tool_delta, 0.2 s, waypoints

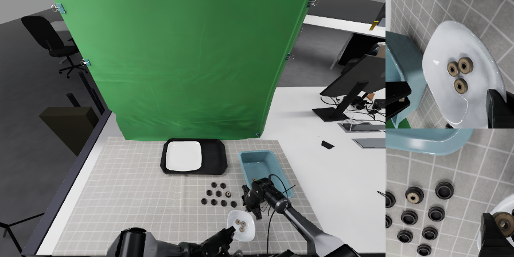R 243 798 255, -5 100 0, 23 1 -97, 21. L 157 840 155, 63 66 40, -55 75 -37, 3. Camera 923, -1 72 69, 100 2 0

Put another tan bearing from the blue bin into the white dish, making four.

R456536517496500485487 L499500500500500500497
